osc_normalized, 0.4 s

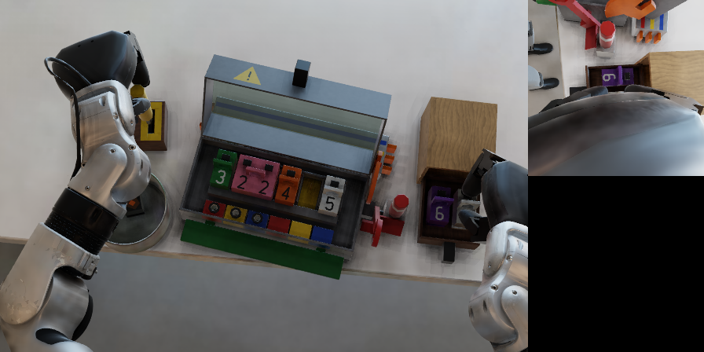R 313 -206 91, 17 43 -89, 98 -14 12, 15, tips -29 71 133, -27 91 124, -56 38 53. L 409 182 147, 8 -40 -91, 99 15 2, 15, tips 28 71 126, 28 93 123, 58 42 50. Camera 44 21 1020, 30 2 -95, 5 -100 0

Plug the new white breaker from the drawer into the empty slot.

[0.037, -0.035, -0.034, 0.042, 0.039, -0.053, 0.53, 0.000, 0.000, 0.000, 0.000, 0.000, 0.000, 0.000, 0.000, 0.000, 0.000, 0.000, 0.000, 0.000, 0.000, 0.000, 1.00, 0.000, 0.000, 0.000, 0.000, 0.000, 0.000, 0.000, 0.000, 0.000]
